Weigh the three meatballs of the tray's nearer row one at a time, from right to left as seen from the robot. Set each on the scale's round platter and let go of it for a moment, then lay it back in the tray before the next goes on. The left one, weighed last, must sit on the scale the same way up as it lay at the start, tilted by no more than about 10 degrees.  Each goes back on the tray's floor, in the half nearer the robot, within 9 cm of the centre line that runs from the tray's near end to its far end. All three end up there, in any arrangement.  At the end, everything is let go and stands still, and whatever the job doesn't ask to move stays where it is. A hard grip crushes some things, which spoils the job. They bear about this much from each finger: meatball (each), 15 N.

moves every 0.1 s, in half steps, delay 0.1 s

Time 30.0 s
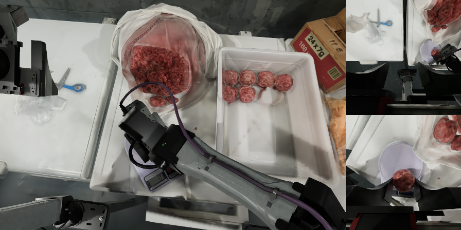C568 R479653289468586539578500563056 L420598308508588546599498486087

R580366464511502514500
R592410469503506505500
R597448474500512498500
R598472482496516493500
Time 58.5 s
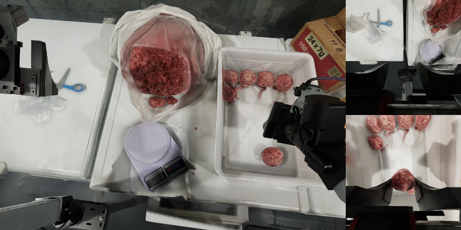C568 R573643300510574567598503481057 L420598308508588546599498486087

R539556520505500495500
R532550524501496496500
R526542525500494498500
R529548520493496497500
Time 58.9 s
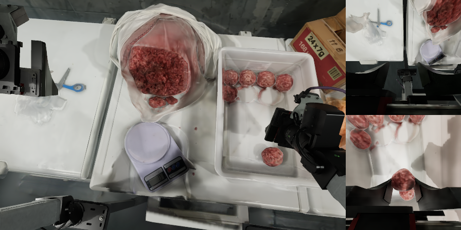C568 R579653300513575565598502479057 L420598308508588546599498486087

R523546511493496497500
R511542506491494498500
R507536503492494500500
R507536503490496500500
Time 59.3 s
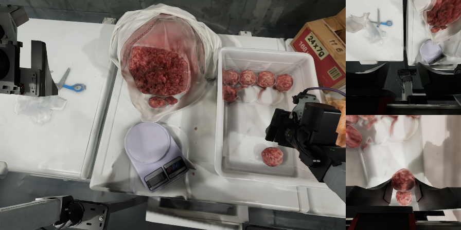C568 R581658301513577562598501479057 L420598308508588546599498486087

R506536501490496500500
R506532501492496500500
R506528501492496500500
R506528501492498500500
